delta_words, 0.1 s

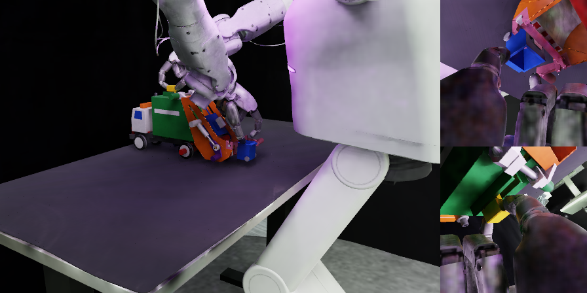R -138 142 1190, -27 86 -43, 84 0 -54, 24, tips -38 -79 198, -35 -110 197, -18 -75 99, 1 -78 91, 19 -87 80. L 70 258 1055, 5 99 11, 52 -12 85, 41, tips -47 71 199, -45 121 199, -17 75 101, 3 76 93, 21 82 84. Camera 338, 0 26 97, 100 0 0

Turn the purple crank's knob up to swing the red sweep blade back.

R right 0 tipaway 0 close 23t500500500i500500500 L left 2 up 18 near 1 tipaway 0 open 3t500500500
